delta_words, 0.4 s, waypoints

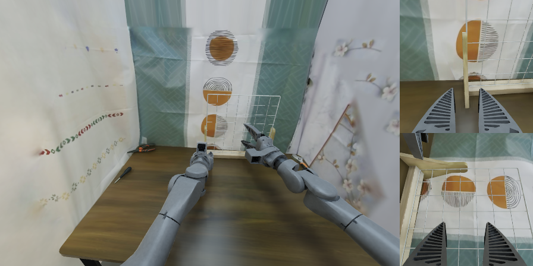R 230 401 698, -30 3 95, 0 -100 3, 86. L 29 514 682, 11 38 92, 99 0 -12, 54. Base. Camera 594, 0 50 87, 100 -1 0

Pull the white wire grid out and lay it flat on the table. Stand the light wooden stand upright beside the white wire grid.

R left 14 up 5 away 53 tipaway 0 close 3 L right 9 down 16 away 55 tipaway 0 close 11 B500500500
